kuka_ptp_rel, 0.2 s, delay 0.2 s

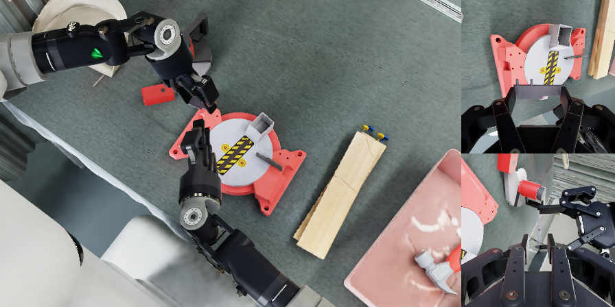R joints -37 -20 83 -105 140 -21 44, 381 52 172, 78 55 -31, 7 41 91, 26. L joints -53 27 -60 -80 3 38 -71, 428 90 159, -4 -45 -89, -2 -89 45, 65. Camera 138 -179 1102, 24 16 -96, 56 -83 0

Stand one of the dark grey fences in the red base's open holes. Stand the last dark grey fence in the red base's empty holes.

R: PTP_REL {A1 -0.56, A2 0.63, A3 0.23, A4 1.49, A5 0.38, A6 0.44, A7 -0.93}
R: GRIP(25.9)
L: GRIP(61.8)
